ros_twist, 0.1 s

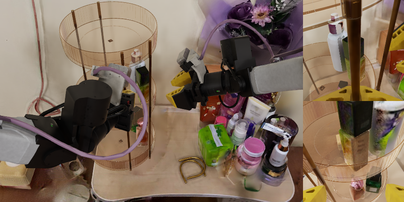R 369 -55 274, 23 89 -39, 97 -25 -1, 52. L 287 58 331, 91 -32 -24, -34 -94 -1, 5. Camera -225 -15 806, 72 2 -69, 3 -100 0

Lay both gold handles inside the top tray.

right_twist: {linear: {x: -0.063, y: -0.060, z: -0.090}, angular: {x: -0.35, y: 0.12, z: -0.64}}
right_gripper: {position: 0.059}
left_twist: {linear: {x: 0.000, y: 0.000, z: 0.000}, angular: {x: 0.00, y: 0.00, z: 0.00}}
left_gripper: {position: 0.000}
